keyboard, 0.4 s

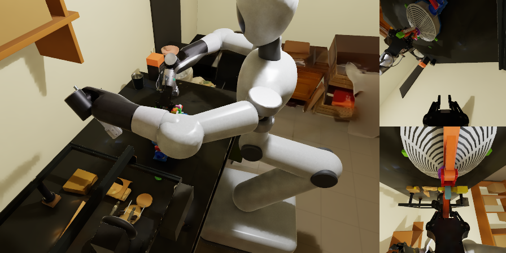R -129 764 872, -18 70 -69, 97 -1 -25, 19. L -374 602 799, -17 52 84, -79 43 -43, 25. Camera 976, 0 69 72, 100 0 0

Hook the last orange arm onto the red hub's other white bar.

R> d1 f5 x19
